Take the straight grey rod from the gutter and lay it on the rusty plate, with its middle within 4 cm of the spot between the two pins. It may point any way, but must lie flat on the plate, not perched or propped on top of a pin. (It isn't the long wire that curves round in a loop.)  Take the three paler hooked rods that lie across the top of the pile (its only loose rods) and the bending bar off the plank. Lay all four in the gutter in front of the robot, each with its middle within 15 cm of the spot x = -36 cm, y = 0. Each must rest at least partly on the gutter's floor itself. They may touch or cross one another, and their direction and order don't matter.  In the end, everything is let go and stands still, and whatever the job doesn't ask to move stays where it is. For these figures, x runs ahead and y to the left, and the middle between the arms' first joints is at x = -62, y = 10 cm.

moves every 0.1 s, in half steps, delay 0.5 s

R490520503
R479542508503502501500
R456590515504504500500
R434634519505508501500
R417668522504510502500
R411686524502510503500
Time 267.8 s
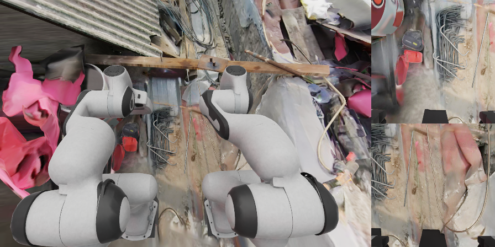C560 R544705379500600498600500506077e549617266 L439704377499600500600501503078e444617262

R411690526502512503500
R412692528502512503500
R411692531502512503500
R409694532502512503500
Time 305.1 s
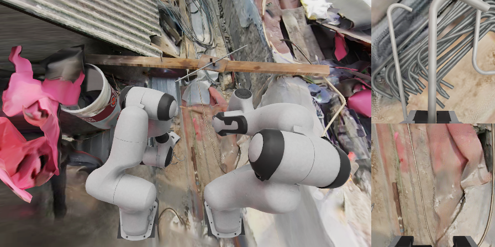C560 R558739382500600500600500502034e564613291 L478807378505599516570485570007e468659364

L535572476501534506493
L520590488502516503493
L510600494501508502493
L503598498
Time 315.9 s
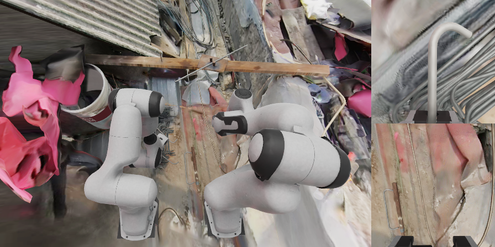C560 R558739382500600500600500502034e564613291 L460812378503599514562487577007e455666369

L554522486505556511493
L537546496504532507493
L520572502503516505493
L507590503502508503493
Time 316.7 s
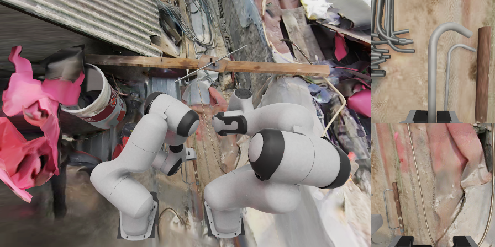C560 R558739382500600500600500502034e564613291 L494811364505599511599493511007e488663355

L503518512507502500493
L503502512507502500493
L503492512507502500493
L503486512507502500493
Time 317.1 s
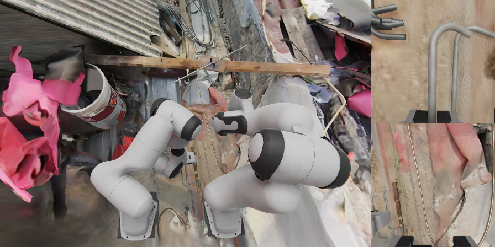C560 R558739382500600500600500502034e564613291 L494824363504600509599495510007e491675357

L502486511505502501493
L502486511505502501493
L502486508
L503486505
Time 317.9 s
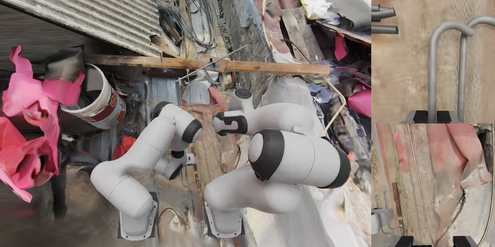C560 R558739382500600500600500502034e564613291 L494830364504599511599495509007e492682358

L495494496
L498496497
hold
hold
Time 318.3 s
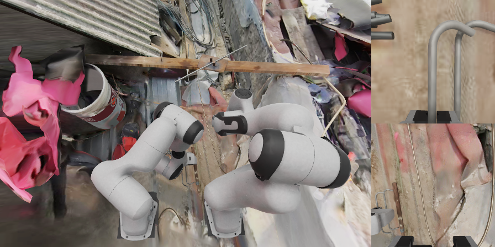C560 R558739382500600500600500502034e564613291 L495829365504599512600495507007e493681357

hold
hold
hold
L500502500500500500514
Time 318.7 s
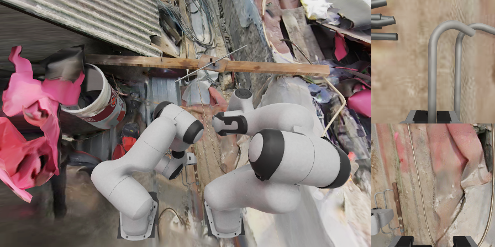C560 R558739382500600500600500502034e564613291 L494828365504599512600495508007e493680357

L500502500500500500511
L500500500500500500511
L502500499
L502480499
L502460499
L495414508
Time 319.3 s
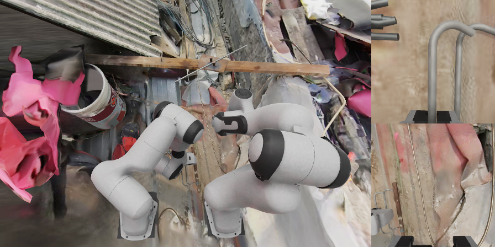C560 R558739382500600500600500502034e564613291 L494828365504599512599495509014e493680357

L488374514
L461372552497484499500
L434382587498466497500
L408416622497452495500
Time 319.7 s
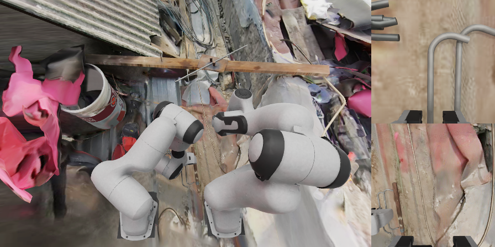C560 R558739382500600500600500502034e564613291 L494827365504599513599495509017e493678356

L392448638497446495500
L391474644498444492500
L399492646498446492500
L408500645499448491500
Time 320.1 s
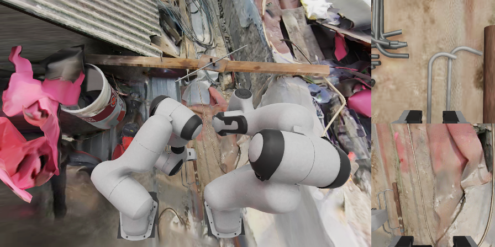C560 R558739382500600500600500502034e564613291 L493814369504599513599495512017e489666355

L417504644499448491500
L434506629499456491500
L444506616500462493500
L463510586500472493500
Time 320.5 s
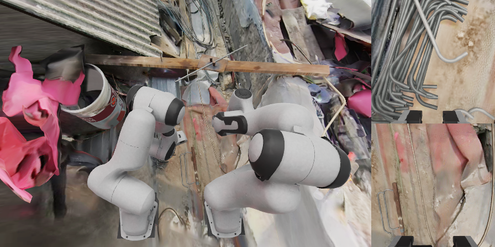C560 R558739382500600500600500502034e564613291 L477805388501599513592493540017e472655360

L476514564501478495500
L490518537500486496500
L496522521501492497500
L501524513
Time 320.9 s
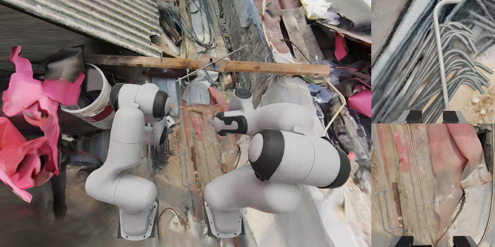C560 R558739382500600500600500502034e564613291 L463803408500599513578492562017e459654364

L501524509
L501524509
L501522509
L499520510
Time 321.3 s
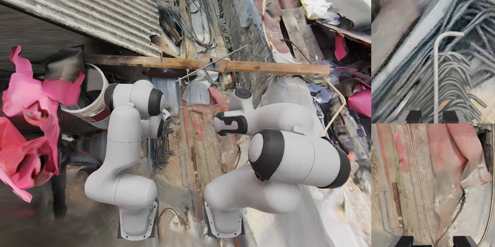C560 R558739382500600500600500502034e564613291 L459802416500599513571490570017e454654365

L499514510
L497508507
L498500504
hold
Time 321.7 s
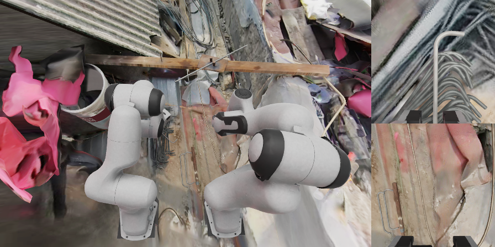C560 R558739382500600500600500502034e564613291 L459802417500599513570490571017e454655365

L502494499
L502494499
L501496497
L500496496
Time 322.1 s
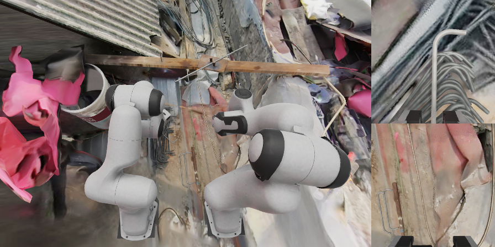C560 R558739382500600500600500502034e564613291 L459805418501599513570490571017e454657367

L500496496
L500496496
L500496496
L500496496
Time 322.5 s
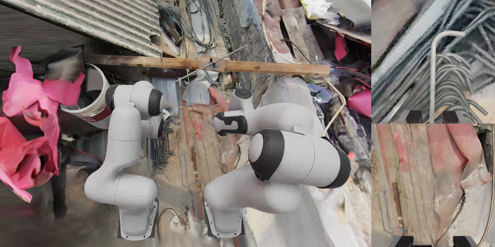C560 R558739382500600500600500502034e564613291 L459805418501599514569489571017e454658367

L495516503
L491534512
L488558519
L486580527
L489582528
L492576526
L495558522
L498540520
L498528520
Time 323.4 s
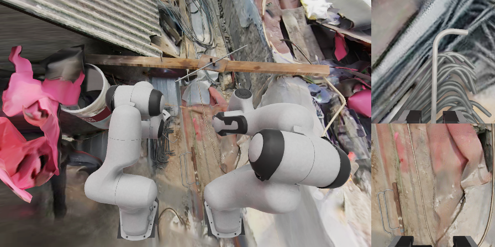C560 R558739382500600500600500502034e564613291 L458807418501599513569490571017e453660368

L497522518
L498518515
L497516514
L497514511
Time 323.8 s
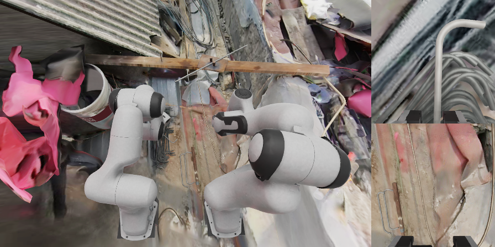C560 R558739382500600500600500502034e564613291 L457816419501599513569490572017e453667371

L497514511
L496514509
L496514509
L497510507
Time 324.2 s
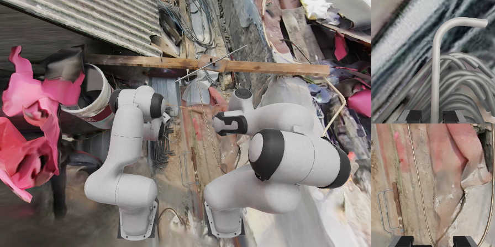C560 R558739382500600500600500502034e564613291 L458817420501599513569490572017e453669371

L498506504
L501502502500502500482
L501502502500502500482
L506502506500502500493
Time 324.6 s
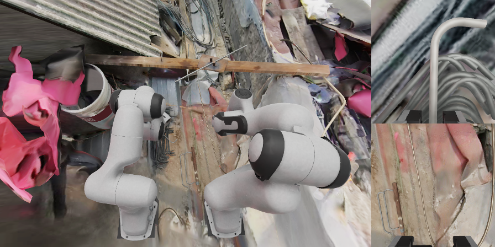C560 R558739382500600500600500502034e564613291 L457818421501599514569490571017e453670372

L506498506500502500494
L506498506500502500494
L506498506
L506498506
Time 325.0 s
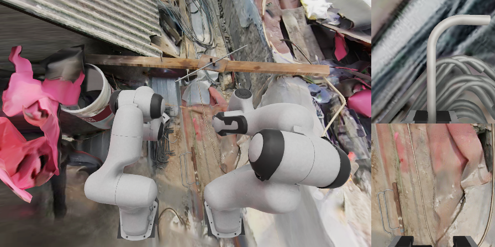C560 R558739382500600500600500502034e564613291 L456819421501599513570490571007e452671372

L506498506
L506498506
L506498506
L506498506
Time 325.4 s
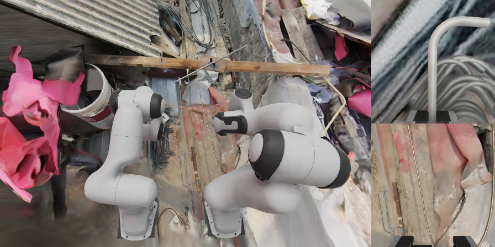C560 R558739382500600500600500502034e564613291 L456819421501599513570490571006e452670372

L506498506
L506498506
L506498506
L506498506
L506498506
L506498506
L506498506
L506498506
L507476503
L506454499
L507404489
L507354477
L529358424497516502494
L551378373493534504494
L573424327490546506494
L585464305491552508494
L586490303494554509494
L582502307495556510494
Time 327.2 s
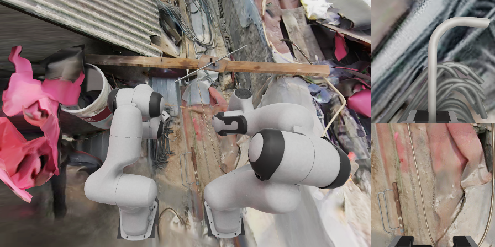C560 R558739382500600500600500502034e564613291 L457812422501599516571488570006e453665370

L571504321497554511494
L565506334498554513494
L553518356500550512494
L542528376500548512494
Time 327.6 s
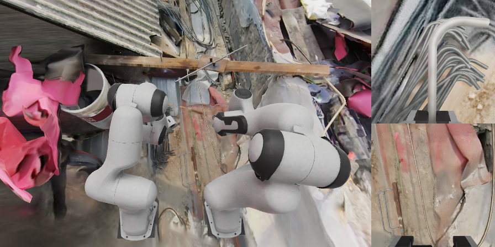C560 R558739382500600500600500502034e564613291 L468803403503599512585492553006e459654364

L523548411502532511494
L509566438502518508494
L495582468504508507494
L489594490504502507494
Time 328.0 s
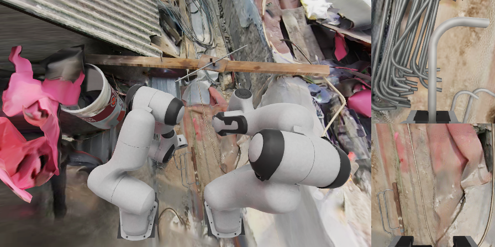C560 R558739382500600500600500502034e564613291 L482806376503600508596495527006e475656359

L488594503505500504494
L489588509505498504494
L491568508505498504494
L492550510505498504494
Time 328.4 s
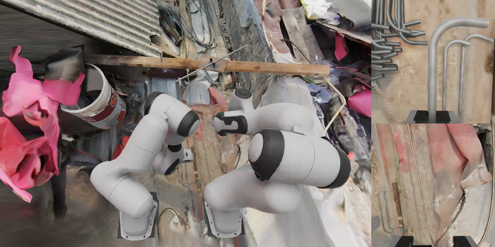C560 R558739382500600500600500502034e564613291 L489813361501600506600498509006e488663355

L492526510505498504494
L493508511507498503494
L492498510507498503494
L491492508505498504494
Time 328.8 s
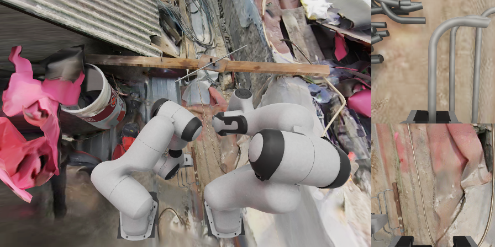C560 R558739382500600500600500502034e564613291 L488826359501600505600499508006e491677357

L491492508505498504494
L491492508505498504494
L493492507
L495492503
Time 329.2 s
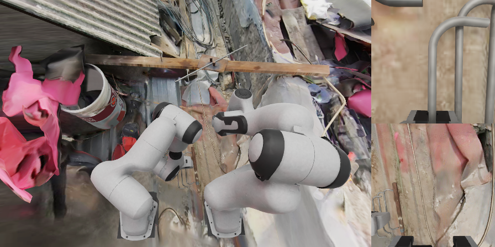C560 R558739382500600500600500502034e564613291 L488832359501600506600499508006e492684358

L497494499
L499494498
L499494498
L496494498
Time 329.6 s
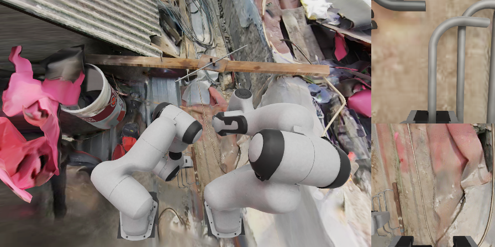C560 R558739382500600500600500502034e564613291 L488832360500600507600499509006e492684358

L496494498
L497494499
L500494500
L503496501
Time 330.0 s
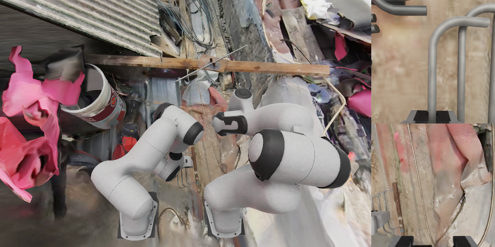C560 R558739382500600500600500502034e564613291 L488832360499600508600500508006e494684357

L503496501
hold
hold
hold
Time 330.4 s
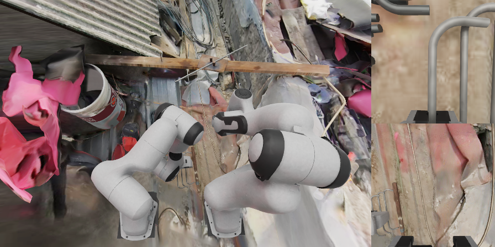C560 R558739382500600500600500502034e564613291 L487832360499600509600500508006e494684357

hold
hold
L501500497497498499514
L501500497497498499512
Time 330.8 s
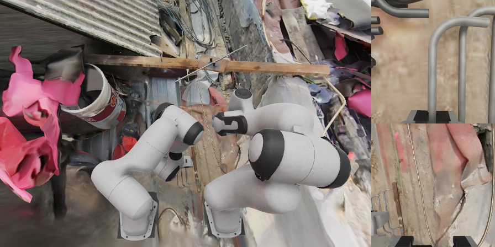C560 R558739382500600500600500502034e564613291 L487831360499600509600500508006e494683357

L501500497497498499512
L502498499
L503476498
L503452498
L500400500497500499515
L495356503498500501515
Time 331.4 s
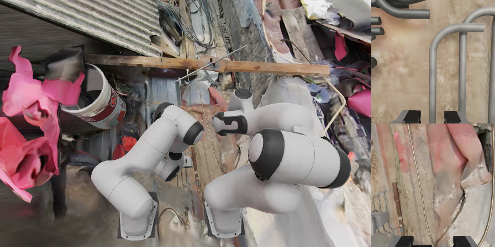C560 R558739382500600500600500502034e564613291 L487831360499600509600500508020e493683357

L490340506498502501529
L483336510498502501518
L482366509498502501519
L481396507498504501505
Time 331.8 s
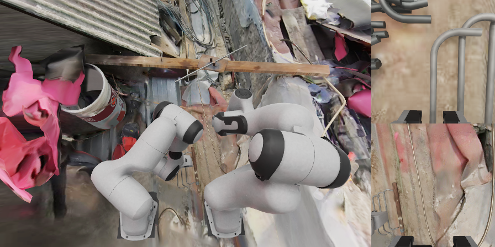C560 R558739382500600500600500502034e564613291 L487828361499600509600500509021e492679357

L485438502498506501505
L488468500500506500500
L494490501501506502500
L495500503
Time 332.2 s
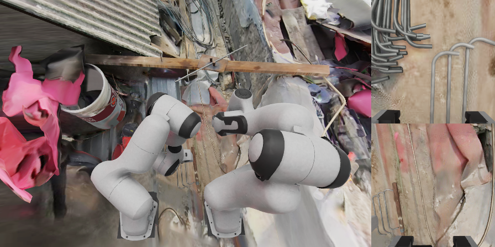C560 R558739382500600500600500502034e564613291 L487809362499600508599500511055e489660353

L497504507501506502500
L498502508501506502500
L500504507
L500504507
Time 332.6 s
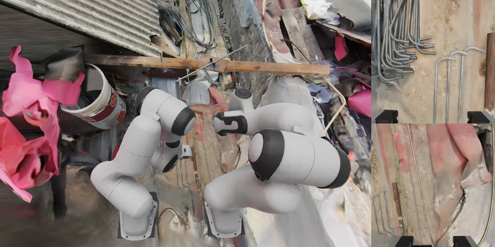C560 R558739382500600500600500502034e564613291 L485798362500600508599500511058e483648348

L503504505
L505504504
L504504502
L503504501
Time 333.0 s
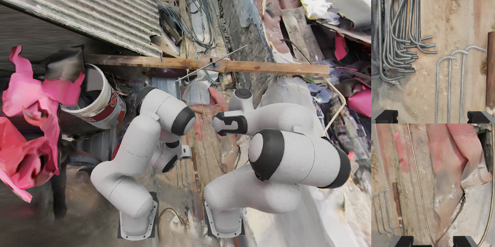C560 R558739382500600500600500502034e564613291 L485798362499600507600500510058e483647348

hold
hold
hold
hold
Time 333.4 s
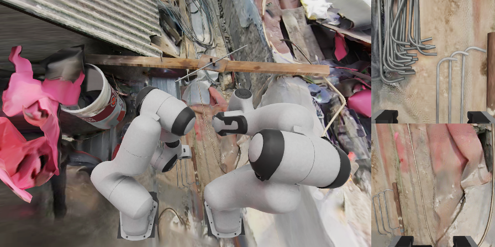C560 R558739382500600500600500502034e564613291 L485798363499600508600500508058e483647348

hold
hold
hold
hold
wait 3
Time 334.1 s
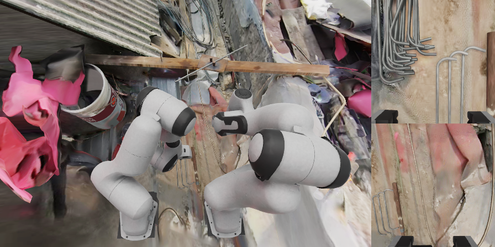C560 R558739382500600500600500502034e564613291 L485798363499600508600501508058e484647348

hold
hold
hold
hold
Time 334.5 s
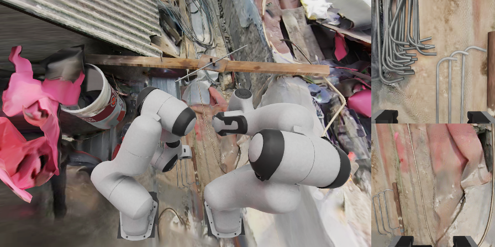C560 R558739382500600500600500502034e564613291 L485799363499600508600501508058e484648348

done
